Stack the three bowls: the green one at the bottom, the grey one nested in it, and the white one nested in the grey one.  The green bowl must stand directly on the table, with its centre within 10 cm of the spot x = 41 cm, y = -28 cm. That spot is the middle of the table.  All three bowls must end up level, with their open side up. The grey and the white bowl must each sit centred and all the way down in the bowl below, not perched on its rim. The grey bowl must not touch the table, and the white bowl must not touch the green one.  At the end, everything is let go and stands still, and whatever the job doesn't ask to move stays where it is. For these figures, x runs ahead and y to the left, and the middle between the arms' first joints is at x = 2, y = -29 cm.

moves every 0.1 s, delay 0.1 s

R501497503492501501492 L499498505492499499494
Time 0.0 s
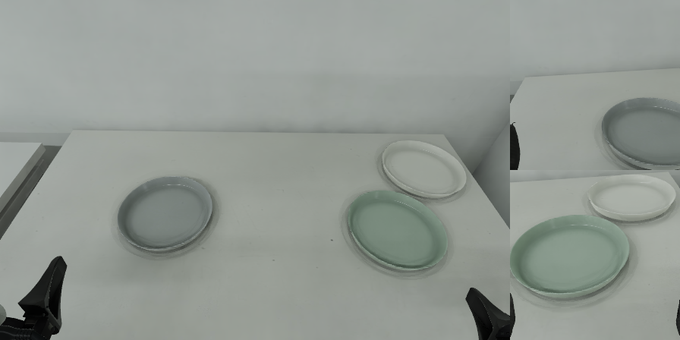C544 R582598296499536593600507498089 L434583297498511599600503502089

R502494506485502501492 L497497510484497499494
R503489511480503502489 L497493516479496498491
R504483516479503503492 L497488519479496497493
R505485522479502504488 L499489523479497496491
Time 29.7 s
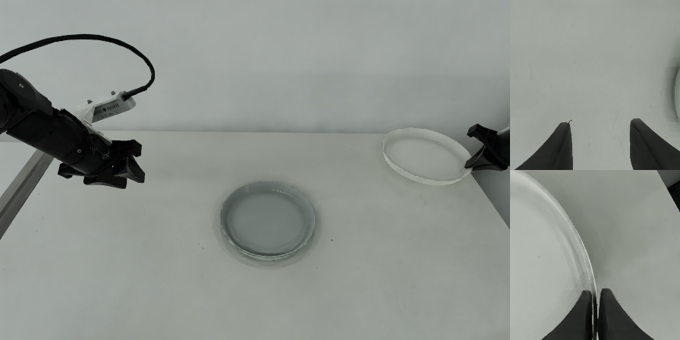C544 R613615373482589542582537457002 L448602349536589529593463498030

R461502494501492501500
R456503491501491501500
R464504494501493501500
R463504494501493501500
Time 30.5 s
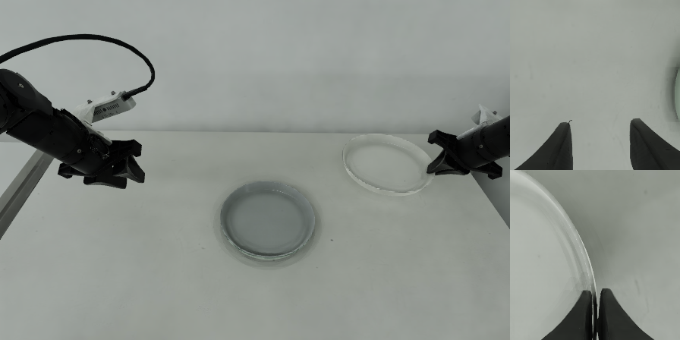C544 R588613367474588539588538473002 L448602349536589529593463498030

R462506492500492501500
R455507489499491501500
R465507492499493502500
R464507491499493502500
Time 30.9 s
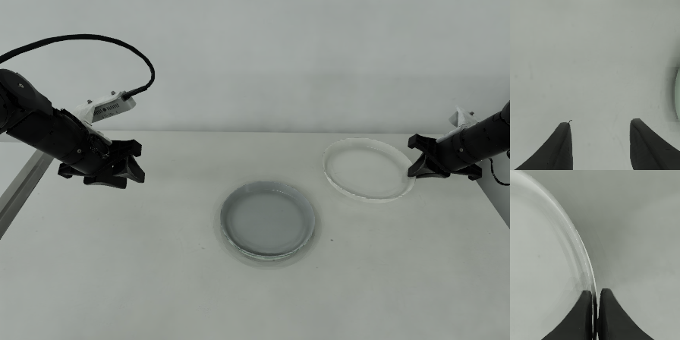C544 R578613364471588537590538480002 L448602349536589529593463498030

R462507490499493501500
R455508488499491501500
R464508491499493501500
R464509490498493501500
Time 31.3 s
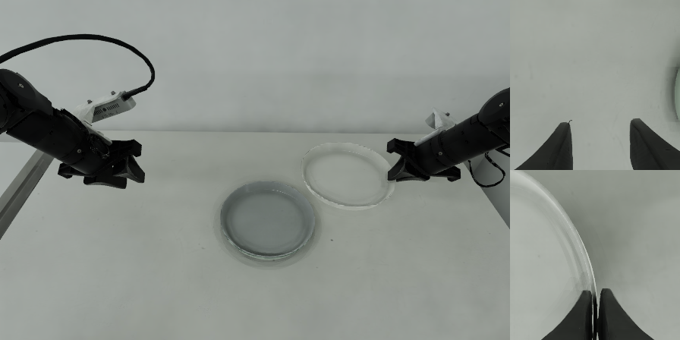C544 R567612361467588535591539488002 L448602349536589529593463498030

R463509490498493501500
R456509488498492501500
R466509490498494501500
R465511489498494501500
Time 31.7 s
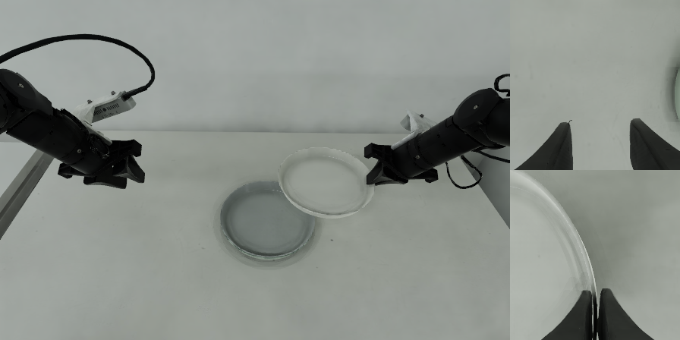C544 R556612358464588532592539496002 L448602349536589529593463498030

R463512489498494501500
R459513488498493501500
R465512490498494501500
R470513490498496501500
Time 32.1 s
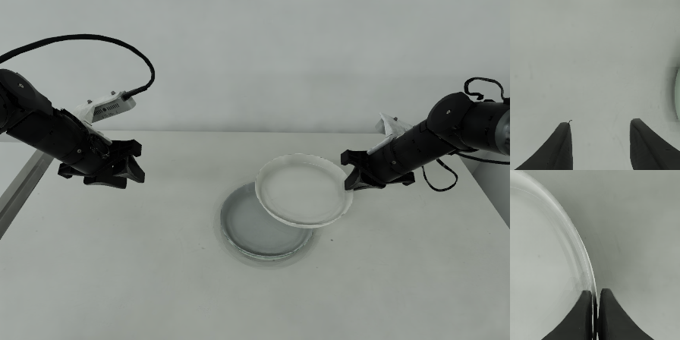C544 R544613355461588529592539504002 L448602349536589529593463498030

R475514492
R477515493
R479514494
R483514494
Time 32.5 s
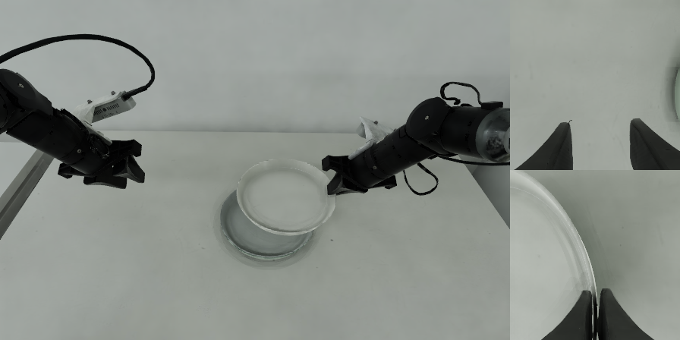C544 R537613352460587528591540507002 L448602349536589529593463498030

R486514495498500500500
R488515495
R489515496
R489515496
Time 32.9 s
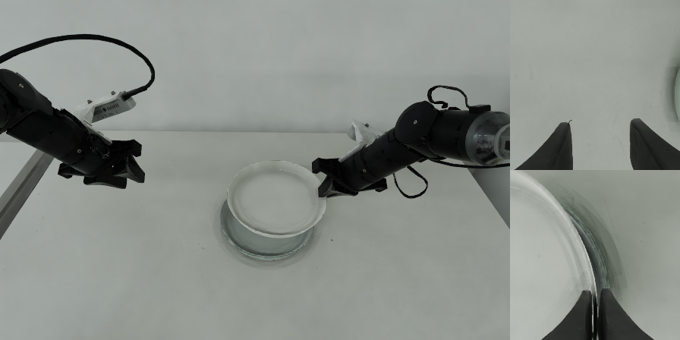C544 R533614351459587528591541507002 L448602349536589529593463498030

R489515496497499499500
R492515496497499499500
R495515497
R497515498
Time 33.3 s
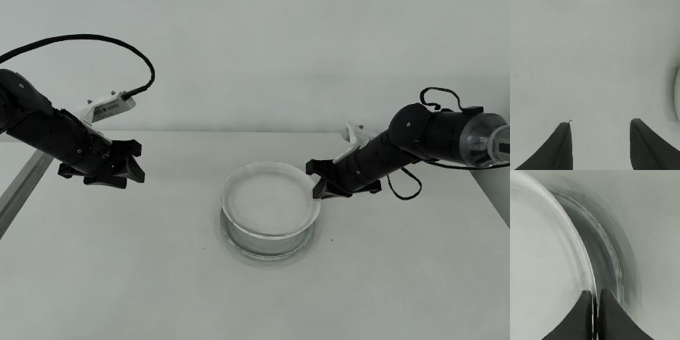C544 R530614350459587528591541507002 L448602349536589529593463498030

R497515499
R497515499
R497515499
R498511499
R499506500
